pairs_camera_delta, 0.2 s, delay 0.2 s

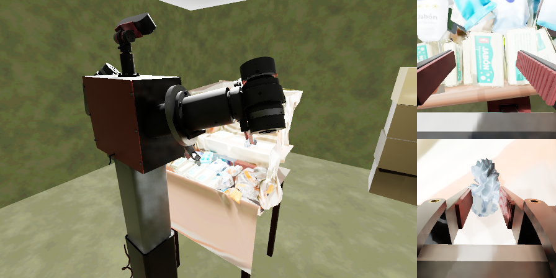R 257 9 1269, 30 83 47, 37 36 -86, 36. L -81 129 1160, 28 63 73, 72 37 -59, 81. Camera 506, 0 -94 -34

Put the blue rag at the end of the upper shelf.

R: position x=+89 y=+0 z=-32 rotation rx=-8.5 ry=-6.7 rz=-15.4 grip=-4 | L: position x=+0 y=+0 z=+0 grip=-1
